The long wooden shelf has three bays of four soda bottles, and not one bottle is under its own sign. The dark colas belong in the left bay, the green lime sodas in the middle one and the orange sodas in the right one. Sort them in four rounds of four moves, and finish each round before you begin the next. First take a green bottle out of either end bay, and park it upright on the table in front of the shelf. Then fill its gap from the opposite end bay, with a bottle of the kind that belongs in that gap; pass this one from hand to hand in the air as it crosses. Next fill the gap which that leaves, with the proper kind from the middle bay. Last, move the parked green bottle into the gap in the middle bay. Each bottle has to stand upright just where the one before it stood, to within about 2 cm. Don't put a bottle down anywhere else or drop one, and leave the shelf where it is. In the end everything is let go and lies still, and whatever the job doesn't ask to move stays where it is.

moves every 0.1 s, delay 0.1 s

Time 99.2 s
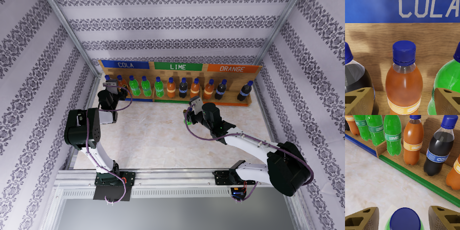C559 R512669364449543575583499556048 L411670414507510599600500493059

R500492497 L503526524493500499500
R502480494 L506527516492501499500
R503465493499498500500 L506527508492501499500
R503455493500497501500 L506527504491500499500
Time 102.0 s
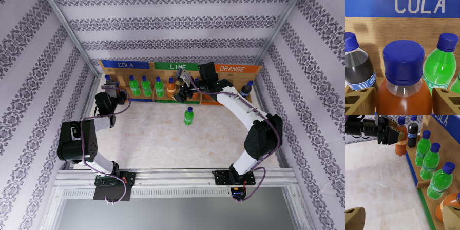C559 R492645376414544524527499596075 L416669397511520597599498490054

R493506504 L555462481515521501490
R493506504 L557466483514524501490
R493507504 L555467483514525501490
R494506502 L554466482515526501490
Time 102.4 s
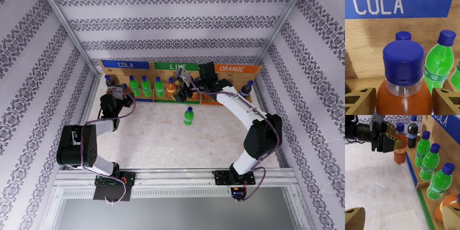C559 R491646377414544524527499596075 L430669394527520594596496473054

R495503500 L555467482515528501490
R497499499 L556468481515530501490
R498497499 L557469481515532501490
R499498499 L557471482514533501490
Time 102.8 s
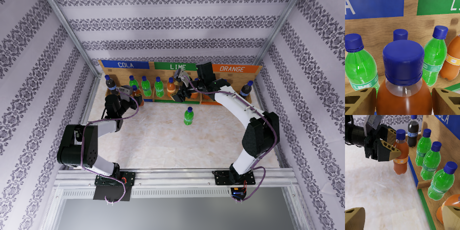C559 R490647377413544524526500596075 L444669390548520585587494452054

L557472484513534501490
L555469485513534500490
L552469484513535500490
L547472483512534499490
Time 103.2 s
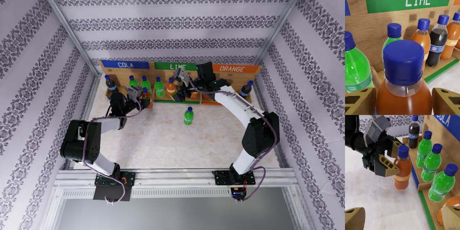C559 R490647377413543523525501597075 L459669387570519569571493430054

L543476482511534499490
L539479482510533499490
L536479481509533499490
L532479481509532498490
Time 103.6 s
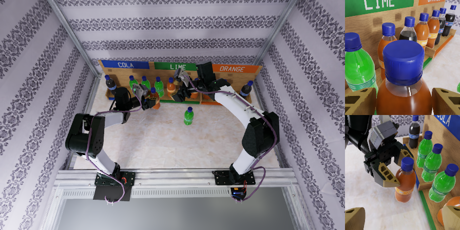C559 R490647377413543523525501597075 L469669386585519548550492414054

L529479480509531498490
L521481482509524498490
L519482481508522498490
L517483482507520498490
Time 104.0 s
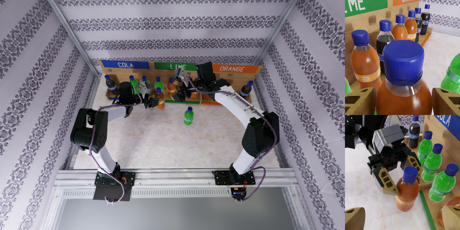C559 R490647377413543523525501597075 L475668384593519531533492406054

L515483484507518497490
L514483485507517497490
L513483485507517497490
L513483486507516497490
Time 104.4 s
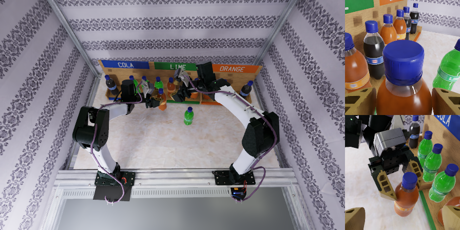C559 R490647377413543523525501597075 L478668383596519522524491403054

L514482486507514496490
L513483485506513496490
L511483486506512496490
L508482488507510496490
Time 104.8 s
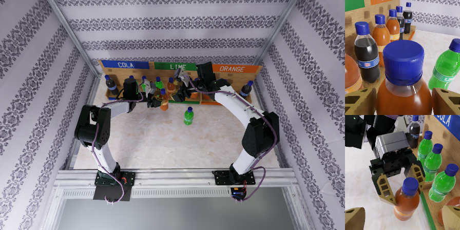C559 R490647377413543523525501597075 L481668382597519517519491402054

L505481489507509496490
L504482489507509496490
L505482489507509496490
L505481490508509496490
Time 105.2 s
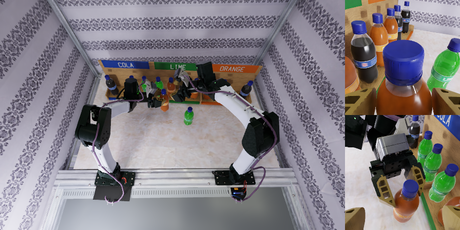C559 R490647377413543523525501597075 L481668382597519516518491402054

L504482491507508496490
L503485492506506497490
L502489493504504498490
L501491496503502498490
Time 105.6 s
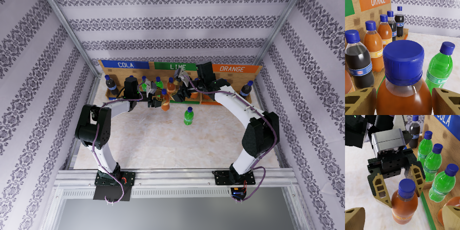C559 R490647377413543523525501597075 L482666380598517510511494401054

L500492498503501499490
L500493500
L499494501
L499494501
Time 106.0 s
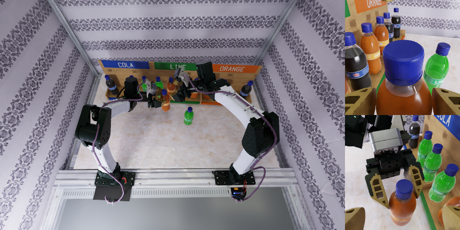C559 R490647377413543523525501597075 L482665379598516509510494401054

L499494501
L499495501
L499496501
hold
hold
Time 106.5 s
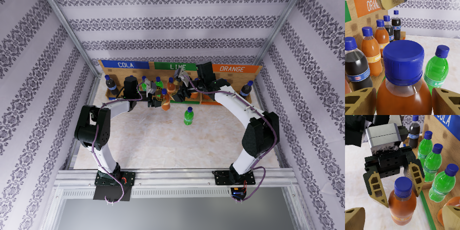C559 R490647377413543523525501597075 L482664379598515509510496401054

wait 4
R493505504499502500500
R485510507499504500500
R477514510500504501500
R473514511502504501500
R473511513503504501500
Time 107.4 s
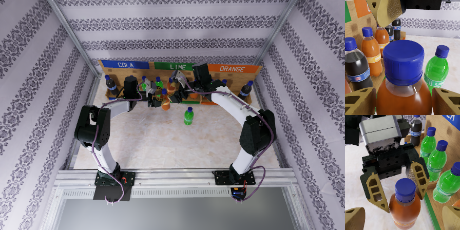C559 R484651378413544521525504597075 L482664379598515509510496401054

R475508514504504501500
R480503512504502501473
R484497509505501501473
R490492507505501502485
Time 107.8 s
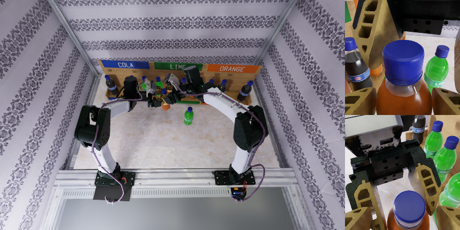C559 R478657379413546520525506597049 L482664379598515509510496401054

R493490507505501502500
R495492506505502502500
R496493506505502501500
R497494505504502501500
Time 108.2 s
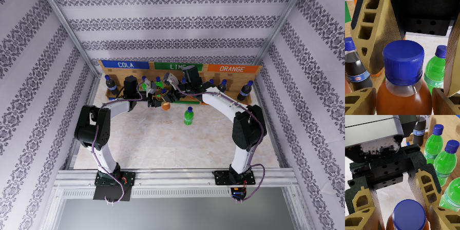C559 R477656379413545520524504597049 L482664379598515509510496401054

R497495505504502501500
R497495505503502501500
R498496504503501501500
R499497503501501500460
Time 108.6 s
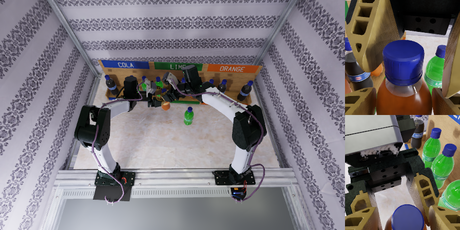C559 R477655380413544522525502597049 L482664379598515510510496401054

R499499502501501500460
R500499501500500500471
R499500500500500500472
R499500500500500500472
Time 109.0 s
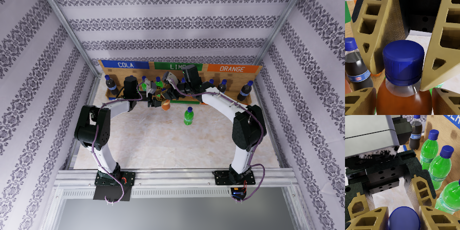C559 R477655381413543523526501597029 L482664379598515509510497401054

R499500500500500500472
R499495500501500501490 L500504500498499500490
R498490501503499502490 L500507500497499501490
R497484501505499504490 L500511500495498501528
R496477502506499505490 L499515500493498502528
R496477502507498505490 L497515500493498502524
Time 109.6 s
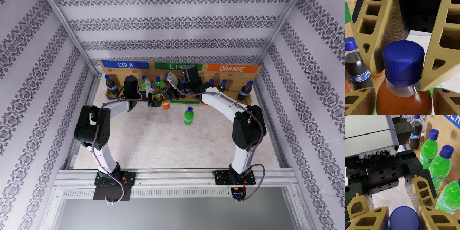C559 R476655381413544523526501596029 L482663379598515510510497401080

R496475502507498506490 L496516500493498502500
R508477505507498505490 L484514498493498502500
R519479509506498505490 L472512496493498502500
R531479512506499505490 L462510495492496503500
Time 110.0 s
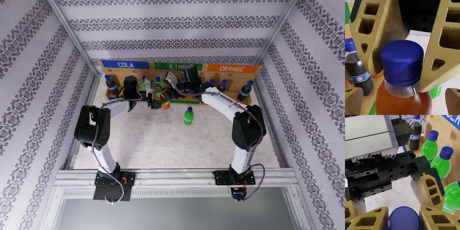C559 R477654381413543524527501596029 L480663380598515511511498401080

R542480514506499504490 L458510493491496502500
R547481511506501504490 L474511493489491503500
R547482504505502504490 L490513495487486504500
R546481496505503504490 L511516499485481505500
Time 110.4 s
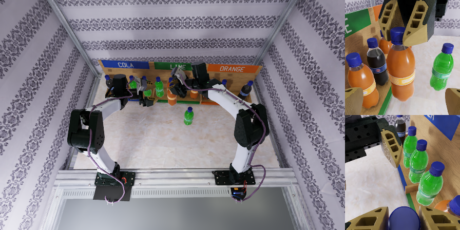C559 R490656390416544531535501594029 L470658381597516520520501402080

R545474493506505505490 L524517508484476505500
R546467492509508505490 L536518513485473505500
R546464493510510506490 L536520518485470506500
R547465493510514505490 L530521521485466506500
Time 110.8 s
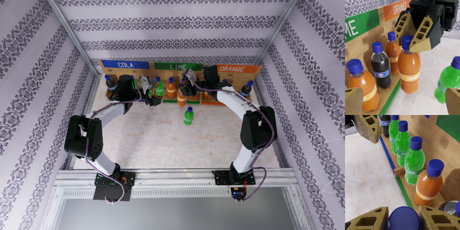C559 R504657389419545538544503590029 L482655382591522536537498407080

R548468496510518505490 L525519524486464507500
R550471498510521504490 L521514526489464507468
R550472499510523504490 L517511526490463507468
R551471501510524504490 L512518526489463507483
